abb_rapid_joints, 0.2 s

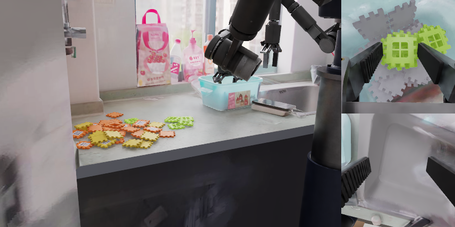R joints -57 64 90 -102 34 134 12, 466 -414 138, -1 4 -100, -4 -100 -4, 75. L joints -126 -112 160 -67 -15 70 -33, 530 -158 66, 31 -40 -86, -68 -73 9, 53. Camera -306 1113 409, 65 -71 -29, -74 -67 0
T_ROB_R: MoveAbsJ [-56.9,63.8,89.7,-102.0,34.1,134.0,12.0], vmax, fine, tool0;
T_ROB_R: g_MoveTo 74.8;
T_ROB_L: MoveAbsJ [-125.5,-111.7,160.4,-67.3,-15.3,70.1,-33.4], vmax, fine, tool0;
T_ROB_L: g_MoveTo 53.3;

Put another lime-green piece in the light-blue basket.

T_ROB_L: g_MoveTo 40.6;
